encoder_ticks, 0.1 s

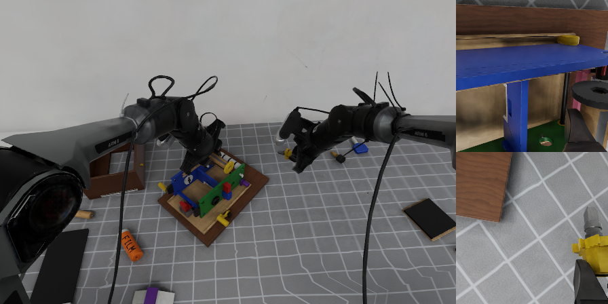R joints 18 117 -77 15 28 -53, 451 -128 77, 38 24 -89, 82 -54 20, 17. L joints -24 116 -82 -10 41 -69, 422 88 111, 30 -28 -91, 68 -60 41, 19. Camera 11 38 597, 66 2 -75, 0 -100 -3
2251,3378,1167,2219,2362,1443,17,1770,3366,1110,1932,2515,1261,19

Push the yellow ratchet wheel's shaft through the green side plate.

2329,3265,1281,2127,2272,1639,0,1770,3366,1110,1932,2515,1261,0
